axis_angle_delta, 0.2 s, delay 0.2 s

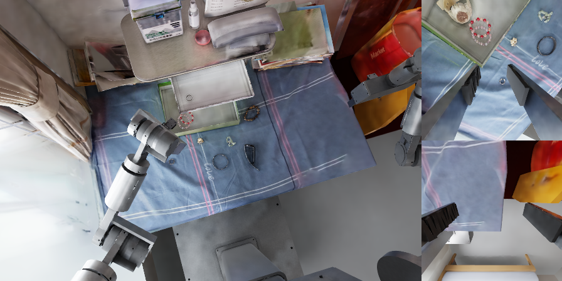R 415 -528 201, 0 -1 -100, 3 -100 1, 96. L 488 128 131, 8 -19 -98, -83 -55 4, 38. Camera 225 65 1198, 19 -6 -98, -27 -96 0

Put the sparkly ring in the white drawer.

left position: -7.0 3.2 -8.4; rotation: 0.32 -0.08 0.95 9.2; gripper: 3.8
